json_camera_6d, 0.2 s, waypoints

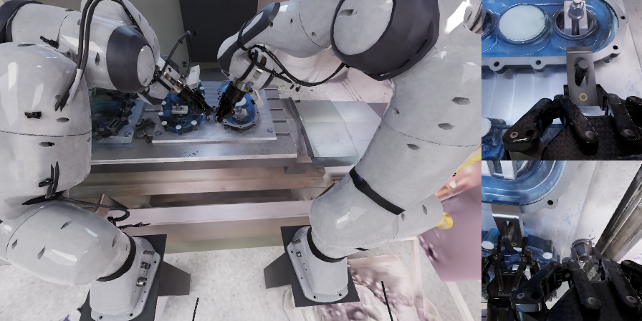R -93 -190 818, -53 58 62, 23 80 -56, 26. L -165 -250 938, 61 42 67, 7 81 -58, 41. Camera 683, 5 -58 -81
{"right": {"position": [-0.093, -0.190, 0.818], "rotation": [0.816, 0.156, 0.556, 0.227, 0.799, -0.557], "gripper": 0.026}, "left": {"position": [-0.165, -0.250, 0.938], "rotation": [0.792, -0.399, -0.462, 0.073, 0.814, -0.576], "gripper": 0.041}}

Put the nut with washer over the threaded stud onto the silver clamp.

{"right": {"position": [-0.109, -0.241, 0.841], "rotation": [0.828, 0.209, 0.520, 0.159, 0.803, -0.575], "gripper": 0.000}, "left": {"position": [-0.165, -0.248, 0.939], "rotation": [0.795, -0.397, -0.459, 0.073, 0.813, -0.577], "gripper": 0.001}}
